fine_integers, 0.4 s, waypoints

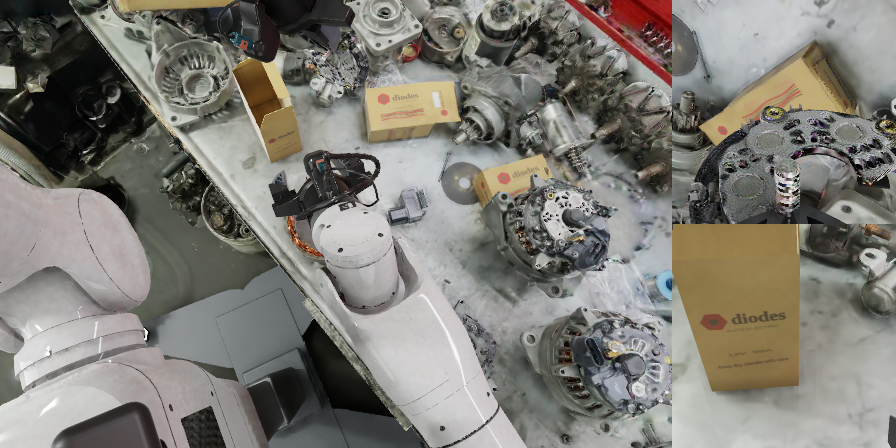R 273 304 123, 5 78 -62, 100 -8 -1, 79. L 351 393 283, 45 -8 -89, -52 79 -33, 8. Camera 193 39 762, 12 26 -96, 91 -42 0
27260,30389,12343,-17585,-16165,-8403,7925,35082,39313,28324,-8465,25769,-3095,765

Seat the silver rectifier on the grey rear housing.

29506,20113,14819,-19184,-16261,-7813,7984,37869,30772,22952,-13895,26110,-5682,0
